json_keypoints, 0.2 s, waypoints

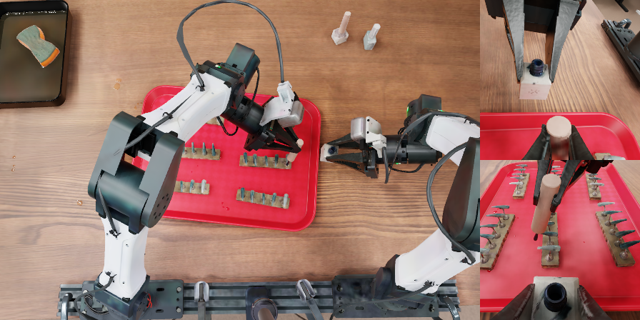R 277 -163 84, 14 91 -39, 98 -17 -4, 28. L 284 -78 112, -40 -81 -43, -90 27 33, 13. Camera 20 34 891, 29 -1 -96, -3 -100 0
{"right": {"points": [259.7, -272.3, 130.5, 253.2, -159.1, 84.6, 300.0, -167.2, 82.6]}, "left": {"points": [331.9, 18.9, 163.8, 269.0, -73.3, 117.0, 298.5, -82.3, 106.4]}}

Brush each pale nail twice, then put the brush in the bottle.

{"right": {"points": [260.0, -272.4, 130.5, 267.0, -161.6, 83.9, 286.7, -165.0, 83.1]}, "left": {"points": [329.5, 16.8, 156.6, 270.1, -76.8, 109.5, 288.0, -82.6, 102.7]}}
